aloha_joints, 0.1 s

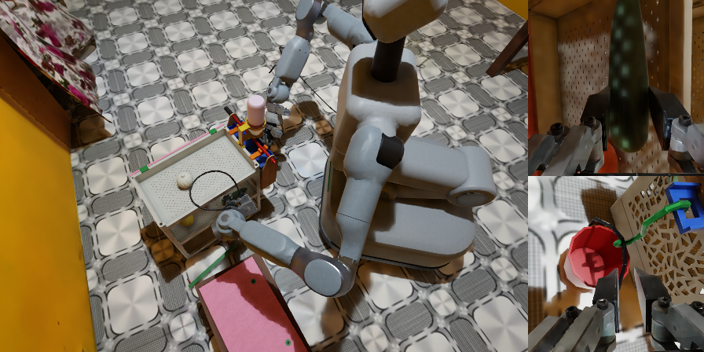R joints 14 39 -103 96 4 16 -3, 351 -84 179, 10 70 -71, 75 41 52, 15. L joints 43 -27 13 -92 24 -35 36, 438 200 245, 23 -64 -73, -55 53 -64, 29. Camera 208 707 1366, 9 -49 -87, -98 -18 0
[0.750, -0.472, 0.228, -1.614, 0.428, -0.614, 0.628, 0.29, 0.239, 0.683, -1.804, 1.675, 0.064, 0.275, -0.052, 0.15]

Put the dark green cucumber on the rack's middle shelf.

[0.733, -0.498, 0.237, -1.605, 0.429, -0.602, 0.643, 0.00, 0.239, 0.683, -1.804, 1.675, 0.064, 0.275, -0.052, 0.15]
